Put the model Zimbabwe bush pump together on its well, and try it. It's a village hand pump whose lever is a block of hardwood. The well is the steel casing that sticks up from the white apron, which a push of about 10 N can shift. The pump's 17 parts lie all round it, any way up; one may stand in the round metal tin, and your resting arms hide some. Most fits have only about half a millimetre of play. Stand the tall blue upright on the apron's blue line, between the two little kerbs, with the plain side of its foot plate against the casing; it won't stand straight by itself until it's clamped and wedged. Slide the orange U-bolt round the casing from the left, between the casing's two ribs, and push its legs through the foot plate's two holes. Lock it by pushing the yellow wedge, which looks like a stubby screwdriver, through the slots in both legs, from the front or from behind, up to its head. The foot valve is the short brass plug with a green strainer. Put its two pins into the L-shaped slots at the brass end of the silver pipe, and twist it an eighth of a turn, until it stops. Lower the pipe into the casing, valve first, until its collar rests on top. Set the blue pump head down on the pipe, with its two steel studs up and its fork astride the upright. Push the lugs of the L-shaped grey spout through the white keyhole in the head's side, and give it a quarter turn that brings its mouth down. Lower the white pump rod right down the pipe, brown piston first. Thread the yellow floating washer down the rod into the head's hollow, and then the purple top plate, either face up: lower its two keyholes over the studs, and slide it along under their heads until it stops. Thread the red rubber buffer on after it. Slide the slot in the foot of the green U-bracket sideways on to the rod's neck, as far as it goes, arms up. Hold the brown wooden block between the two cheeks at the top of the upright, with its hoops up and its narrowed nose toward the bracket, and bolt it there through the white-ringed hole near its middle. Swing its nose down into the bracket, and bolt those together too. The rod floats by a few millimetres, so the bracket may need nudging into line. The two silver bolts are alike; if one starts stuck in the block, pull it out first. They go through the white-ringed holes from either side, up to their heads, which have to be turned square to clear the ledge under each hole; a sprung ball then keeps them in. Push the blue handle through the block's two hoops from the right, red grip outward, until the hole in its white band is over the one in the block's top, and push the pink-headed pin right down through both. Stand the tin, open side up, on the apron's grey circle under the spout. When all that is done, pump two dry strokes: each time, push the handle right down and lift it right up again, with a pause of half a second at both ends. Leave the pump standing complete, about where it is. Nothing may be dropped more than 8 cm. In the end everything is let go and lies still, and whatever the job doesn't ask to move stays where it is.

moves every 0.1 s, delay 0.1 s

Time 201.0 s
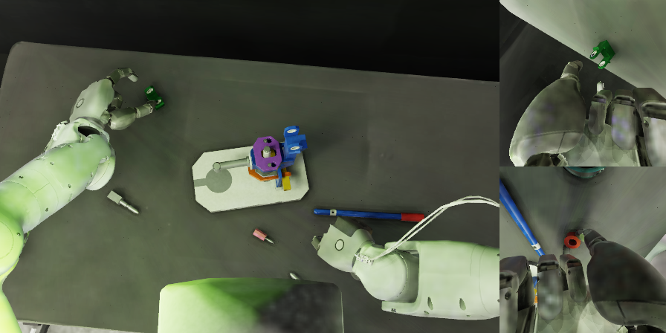C573 R544759283519597515564500423026e605646255 L443746362557571540442501581056e412660267

R485479505
R470475509e494496505
R458471513e487498512
R455470514
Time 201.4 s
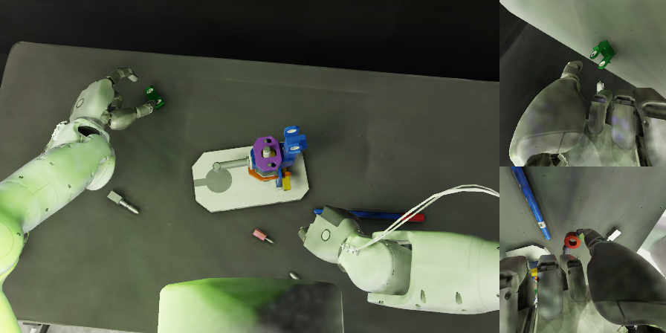C573 R534748286519597515563500422026e603642256 L443746362557571540442501581056e412660267

R453469516
R453468518501500501490
R454468519
R455467522
